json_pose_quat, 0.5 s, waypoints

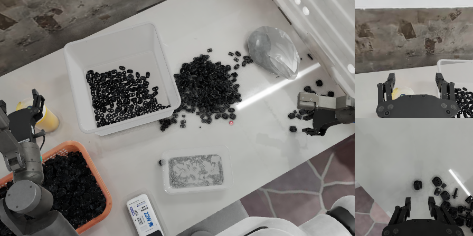R 196 -451 69, 20 25 -95, 78 -63 0, 32. L 572 229 300, 96 -14 -25, -15 -99 1, 72. Camera 163 24 1016, 25 -14 -96, -49 -87 0
{"right": {"position": [0.196, -0.451, 0.069], "rotation": [0.071, -0.891, -0.424, -0.144], "gripper": 0.032}, "left": {"position": [0.572, 0.229, 0.300], "rotation": [0.048, 0.789, -0.056, 0.610], "gripper": 0.072}}

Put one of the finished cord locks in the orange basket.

{"right": {"position": [0.205, -0.441, 0.012], "rotation": [0.070, -0.891, -0.425, -0.143], "gripper": 0.031}}
